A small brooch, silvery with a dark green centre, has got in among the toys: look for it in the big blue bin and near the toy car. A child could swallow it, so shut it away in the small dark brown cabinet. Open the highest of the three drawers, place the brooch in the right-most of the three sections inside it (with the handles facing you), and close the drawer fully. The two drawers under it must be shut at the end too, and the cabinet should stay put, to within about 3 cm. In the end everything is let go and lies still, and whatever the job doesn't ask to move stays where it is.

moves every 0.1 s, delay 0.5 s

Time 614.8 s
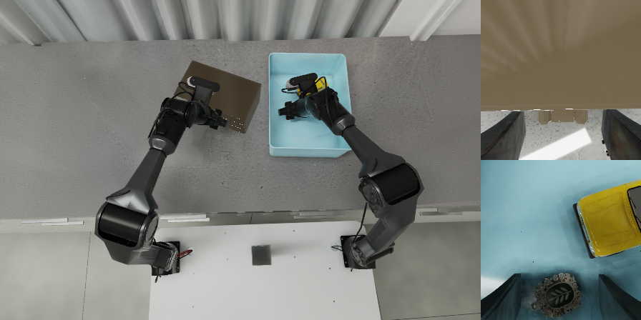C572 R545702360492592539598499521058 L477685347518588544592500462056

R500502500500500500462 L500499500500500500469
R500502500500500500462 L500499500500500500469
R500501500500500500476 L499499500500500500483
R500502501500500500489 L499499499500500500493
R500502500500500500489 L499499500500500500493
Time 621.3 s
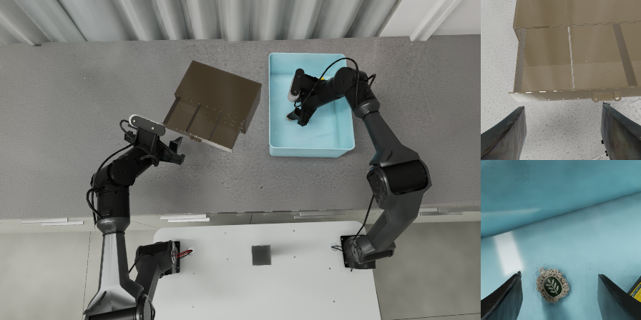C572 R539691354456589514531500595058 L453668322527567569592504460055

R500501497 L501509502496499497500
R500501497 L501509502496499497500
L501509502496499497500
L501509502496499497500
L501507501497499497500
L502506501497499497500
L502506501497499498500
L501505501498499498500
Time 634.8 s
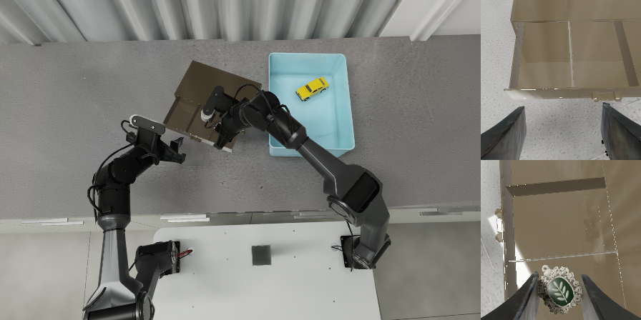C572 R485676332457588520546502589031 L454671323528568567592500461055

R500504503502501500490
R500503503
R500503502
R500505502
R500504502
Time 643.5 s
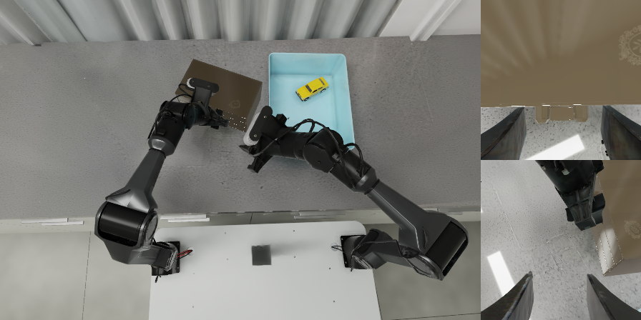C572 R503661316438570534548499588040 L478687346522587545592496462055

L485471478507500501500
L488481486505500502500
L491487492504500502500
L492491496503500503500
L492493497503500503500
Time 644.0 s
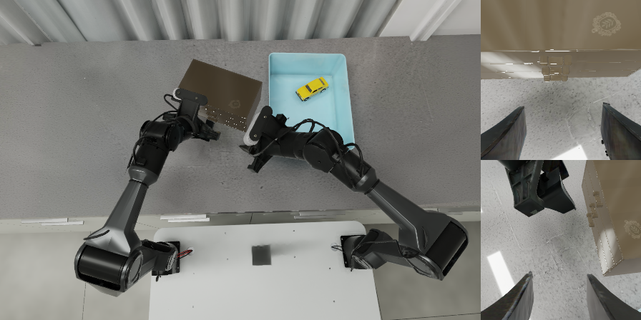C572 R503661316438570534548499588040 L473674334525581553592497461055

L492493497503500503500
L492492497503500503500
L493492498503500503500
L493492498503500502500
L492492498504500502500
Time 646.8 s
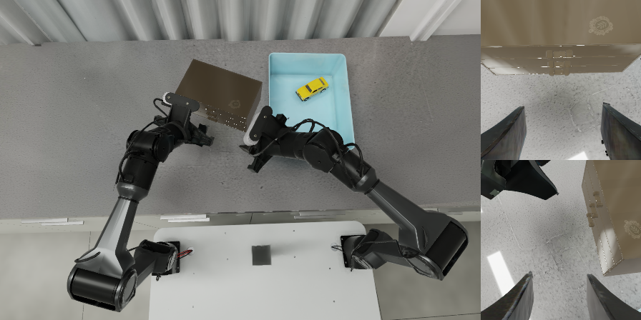C572 R503661316438570534548499588040 L470668330525578557592499461055

hold
hold
hold
hold
hold
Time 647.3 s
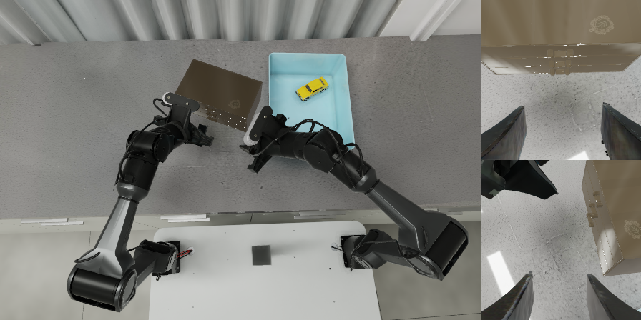C572 R503661316438570534548499588040 L470668330524578557592500461055

done
